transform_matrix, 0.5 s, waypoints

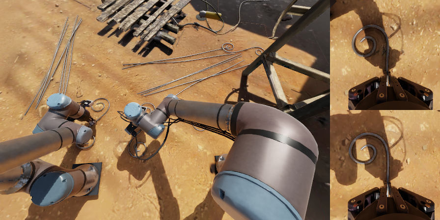R 280 100 10, 0 0 -100, 70 71 0, 7. L 342 434 8, 0 1 -100, 75 67 0, 7. Camera 81 -12 788, 38 -6 -92, -7 -100 3
right matrix: -0.711 0.703 0.004 0.280 0.703 0.711 -0.003 0.100 -0.005 0.001 -1.000 0.010; gripper: 0.007
left matrix: -0.667 0.745 -0.003 0.342 0.745 0.667 0.005 0.434 0.006 0.002 -1.000 0.008; gripper: 0.007

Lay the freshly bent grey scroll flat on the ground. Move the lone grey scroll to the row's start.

right matrix: -0.711 0.703 0.004 0.278 0.703 0.711 -0.011 0.100 -0.010 -0.005 -1.000 0.007; gripper: 0.024
left matrix: -0.668 0.744 -0.002 0.342 0.744 0.668 0.005 0.434 0.005 0.002 -1.000 0.008; gripper: 0.047
